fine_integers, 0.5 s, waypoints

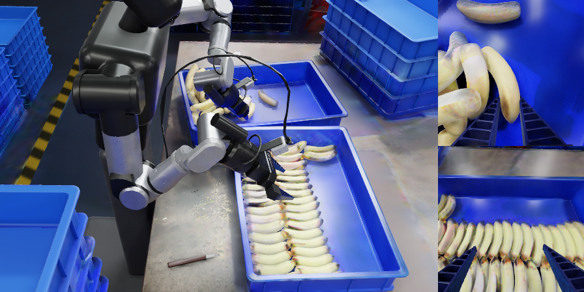R 440 -225 154, 80 10 -59, 13 -99 0, 103. L 344 249 20, 46 39 -80, 65 -76 0, 30. Camera 243 -1012 1001, 0 74 -67, 100 1 2
44049,-22550,15445,-27466,-1762,-13939,10340,34422,24938,1955,-26189,-9596,-8730,2957

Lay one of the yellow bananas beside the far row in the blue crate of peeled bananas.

44049,-22550,15445,-27465,-1762,-13939,10340,34381,24018,2081,-26383,-9287,-8791,0
